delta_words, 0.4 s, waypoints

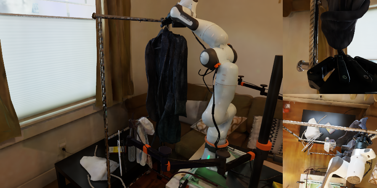R 164 -54 1603, -51 48 72, -82 1 -58, 4. Camera 1098, 0 31 95, 100 0 0

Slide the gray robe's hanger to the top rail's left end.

R left 5 down 1 near 7 tipaway 0 close 4
